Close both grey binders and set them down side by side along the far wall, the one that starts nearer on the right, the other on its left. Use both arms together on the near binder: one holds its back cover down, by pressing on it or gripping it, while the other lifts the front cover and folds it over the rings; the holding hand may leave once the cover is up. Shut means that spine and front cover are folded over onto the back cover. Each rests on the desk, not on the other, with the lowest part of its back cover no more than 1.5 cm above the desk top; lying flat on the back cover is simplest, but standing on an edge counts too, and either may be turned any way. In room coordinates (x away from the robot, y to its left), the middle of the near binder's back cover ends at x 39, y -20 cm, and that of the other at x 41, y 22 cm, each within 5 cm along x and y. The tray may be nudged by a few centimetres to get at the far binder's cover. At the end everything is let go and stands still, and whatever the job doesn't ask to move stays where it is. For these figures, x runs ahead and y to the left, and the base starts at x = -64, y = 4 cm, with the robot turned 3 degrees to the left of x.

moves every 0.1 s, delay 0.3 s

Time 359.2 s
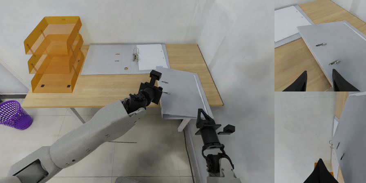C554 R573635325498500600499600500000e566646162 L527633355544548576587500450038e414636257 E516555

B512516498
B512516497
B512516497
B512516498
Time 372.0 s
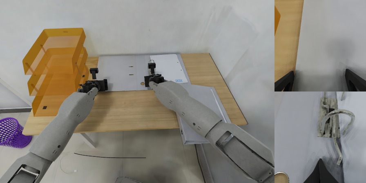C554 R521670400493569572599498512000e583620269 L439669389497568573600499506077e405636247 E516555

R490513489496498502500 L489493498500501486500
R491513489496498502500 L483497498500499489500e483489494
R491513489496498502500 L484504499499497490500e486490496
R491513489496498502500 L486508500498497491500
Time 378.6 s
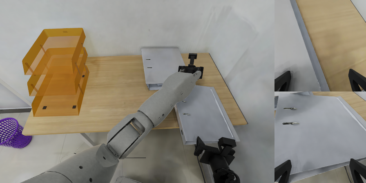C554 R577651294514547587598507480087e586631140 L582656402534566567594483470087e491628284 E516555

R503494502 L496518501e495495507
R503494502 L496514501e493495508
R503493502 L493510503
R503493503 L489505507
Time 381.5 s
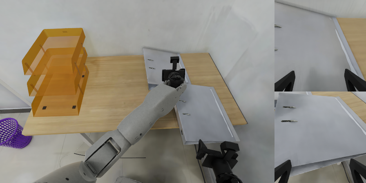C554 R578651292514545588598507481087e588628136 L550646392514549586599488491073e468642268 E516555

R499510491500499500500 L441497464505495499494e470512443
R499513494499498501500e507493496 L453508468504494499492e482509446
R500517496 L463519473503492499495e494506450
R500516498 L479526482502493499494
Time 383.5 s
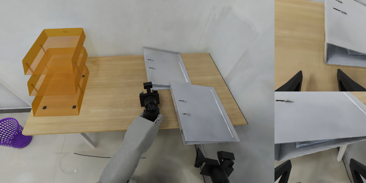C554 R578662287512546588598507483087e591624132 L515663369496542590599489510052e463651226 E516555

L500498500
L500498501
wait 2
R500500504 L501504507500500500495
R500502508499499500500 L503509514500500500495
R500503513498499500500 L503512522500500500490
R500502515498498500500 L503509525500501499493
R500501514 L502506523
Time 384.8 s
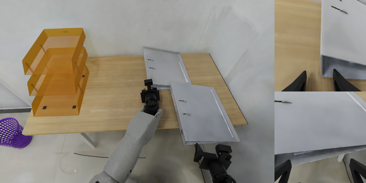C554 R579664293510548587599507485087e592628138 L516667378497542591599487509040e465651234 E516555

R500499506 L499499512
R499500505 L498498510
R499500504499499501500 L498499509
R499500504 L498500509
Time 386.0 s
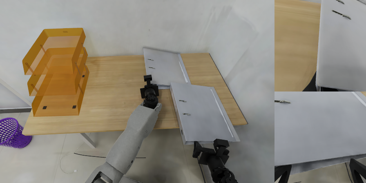C554 R578665297509550586599507486087e593631143 L516668386497542591599488509003e467650240 E516555

L500499502
L500499502
L500498502
L499498502
L500499502
L500499502
L500499502
L500498502
L489498501
L478498501
L462499501
L447498501
L442498500
L442498500
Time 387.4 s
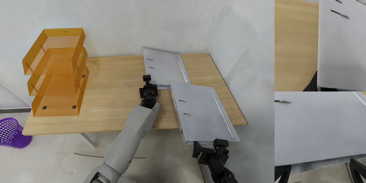C554 R578665297508550586599507486087e592631143 L514668386501543590599487506003e464651240 E516555

L444498499
L445498499
L444498499
R500499500499500500500 L444498498
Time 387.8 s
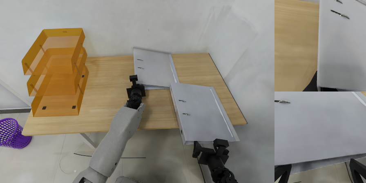C554 R578665297508550586599507486087e592631143 L495668386500543591599487506003e452651236 E516555

R500499502498499500500 L444498496501499501497
R499499505497498500500 L445498493
R501498507497498500500 L450498492500500501497e473494485
R500497507497499500500 L458498492
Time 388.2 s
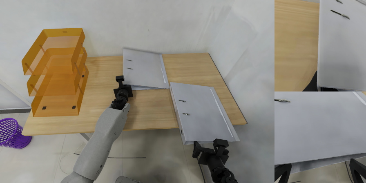C554 R578666297508551586599507486087e593631143 L477668385501542591599486506003e441650232 E516555

R500497506 L469498493
R501497505499499500500 L475499494500501501497
R501497504 L478498496
R501498504 L479499497
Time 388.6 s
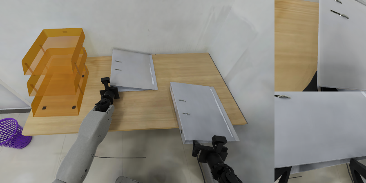C554 R577666298506556583599507488087e593633146 L459668382501542591599487505003e431649227 E516555

R501497503500500500500 L485498498
R501497502 L489498499
R501497502 L492498499
R502498501 L493498500
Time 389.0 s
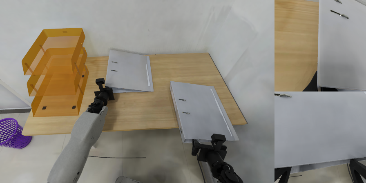C554 R577666299505557582599507489087e593633147 L453668380503542591599487503003e427647225 E516555

R502498501 L494498500
R501498501 L494498501
R501497501 L494498501
R501498501 L494498501
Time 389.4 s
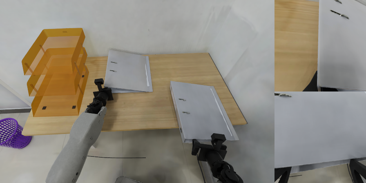C554 R577666299505557582599507489087e594634148 L452668380503542591599487503003e426647224 E516555

R501498501 L495498501
R500498501 L496499500
L497498500
L498498501
L498498501
hold
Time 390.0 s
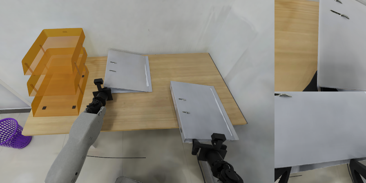C554 R577666300505557582599507489087e594634148 L451668380502542591599487504003e425647224 E516555

hold
R500499504 L500499500500500500514
R501499509499499500500
R501498521 L501499500500501499512
R501497531 L506500499
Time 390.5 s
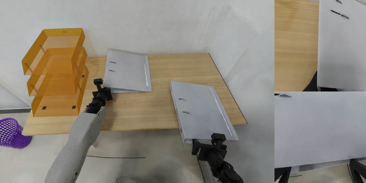C554 R577666300505557582599507489087e594634149 L451668380502542591599487504004e425647224 E516555

R501496541 L505500499500501500518
R500496545500500500500 L505499499500501500518
R500495548 L503498495500501499519
R501495548500500501500 L503498490500501499511
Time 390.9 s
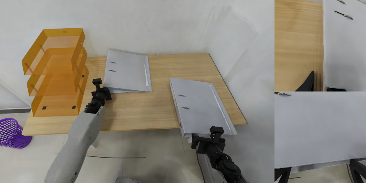C554 R578667308505558581599506490087e594638157 L449668380500542591599487506020e425647224 E516555

R501495547 L503496482501501500506
R500495547500499500500 L503496476
R500495547e505504549 L501499472
R501495547500499500500e506501549 L501500471
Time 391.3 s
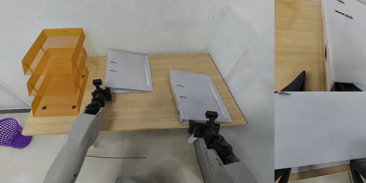C554 R579667326505559581599506489087e592644175 L450667378502542591599487504043e424647222 E516555

R502495547 L500494471
R502495547499500500500 L501489471
R500495547 L500485472
R499494547e503494548 L501485473
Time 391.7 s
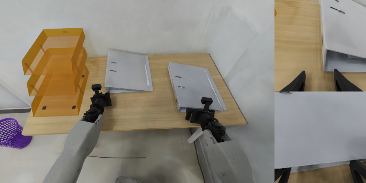C554 R579667343504560580599507490087e592647193 L451665368503541591599487503043e423645213 E516555

R499495542e506492543 L500486475
R500494538500499500500 L501488477
R504496531 L500490481e504496482
R500495527 L500492484e505496485
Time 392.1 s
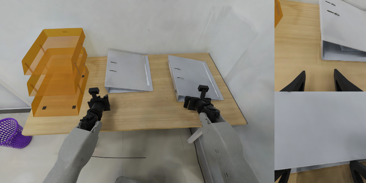C554 R579667361504561579599507490087e592646210 L451659358502540591599487503043e421643204 E516555

R499497520 L500494488
R498497515e505493516 L500495490
R498498510499499500500e508493511 L499497493
R498497507 L499498495
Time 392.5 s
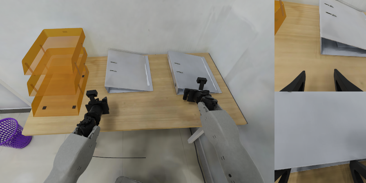C554 R581667372504561579599506490087e593644222 L452654351502541591599487503043e421641197 E516555

R502498503 L499500497
L499500498
hold
Re506497500
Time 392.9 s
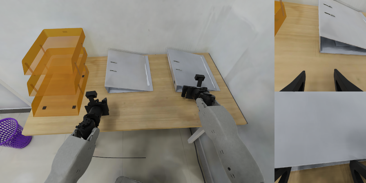C554 R580667376503562578599507491087e594642226 L452653349503541591599487503043e421641195 E516555

Re506497500
R502498501
hold
hold
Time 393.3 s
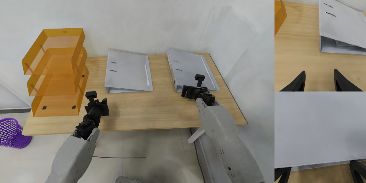C554 R580667376503562579599506491087e594642226 L452653349502541591599487504043e422641195 E516555

hold
R498496489
R496494478
R493490465
R490493456
R486493459
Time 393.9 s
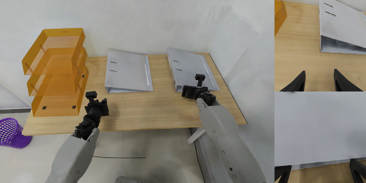C554 R580664375504561579599506491087e595642224 L452653349502541591599487504043e422641195 E516555

R484492467e510499476
R487493478e513496485
R494491486
R501494491
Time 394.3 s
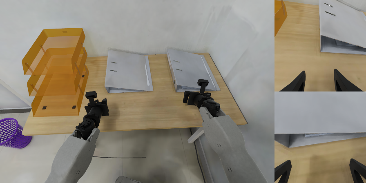C554 R577660361504561579599506490087e596644213 L452653349502541591599487504043e422641195 E516555

R498499493
R496503494e511495498
R498504496e511494499
R501501498
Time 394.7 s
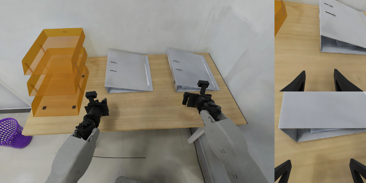C554 R575656357504560580599507490087e599643210 L452653349502541591599487504043e422641195 E516555

R504498501
hold
R498501499
R498501499
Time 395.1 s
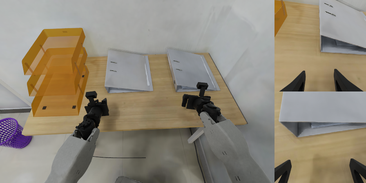C554 R574657355504562579599506491087e602642209 L452653349502541591599487504043e422641195 E516555

hold
hold
hold
hold
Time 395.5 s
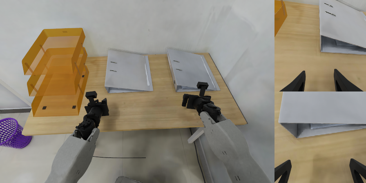C554 R574657355504562579599506491087e602642210 L452653349502541591599487504043e422641195 E516555

hold
hold
hold
hold
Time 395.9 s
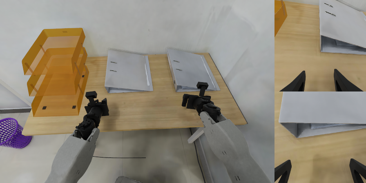C554 R574657355504562579599506491087e602642210 L452653349502541591599487504043e422641195 E516555

hold
hold
hold
hold
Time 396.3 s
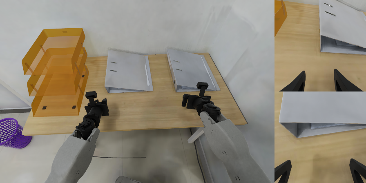C554 R574657355503562579599506491087e602642210 L452653349502541591599487504043e422641195 E516555

done
